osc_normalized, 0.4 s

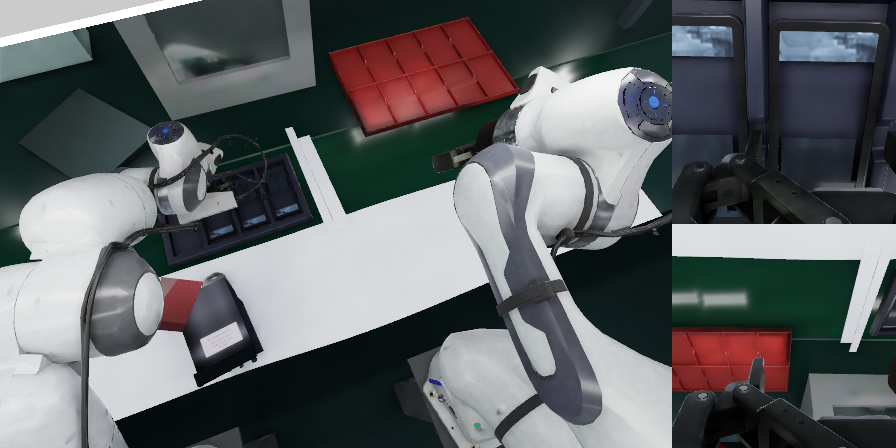R 350 -359 393, 47 0 -88, 0 100 0, 88. L 613 133 16, 0 1 -100, -2 100 1, 88. Camera 65 -22 957, 38 -14 -91, -34 -94 0

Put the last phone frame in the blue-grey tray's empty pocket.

[0.000, 0.000, 0.000, 0.000, 0.000, 0.000, -1.00, 0.002, 0.094, 0.227, -0.001, 0.002, 0.025, -1.00]
